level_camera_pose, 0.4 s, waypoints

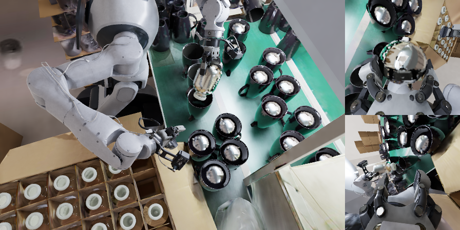R 27 780 310, 69 57 45, -44 82 -36, 68. L 160 768 584, -6 72 -69, -59 -58 -56, 106. Camera 1147, 0 89 45, 100 0 0
R507695327569557545456582464068 L540692396494572431441442444106

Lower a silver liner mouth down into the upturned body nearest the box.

R488700313556581514430556455068 L537697396507591460423479439065
